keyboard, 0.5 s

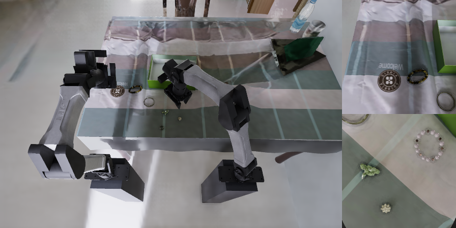R 54 784 493, -9 99 13, 74 -2 67, 43. L -285 651 522, 3 66 75, 100 -1 -3, 74. Camera 886, 0 87 49, 100 0 0

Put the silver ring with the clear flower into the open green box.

R> d2 f9 s19 k1
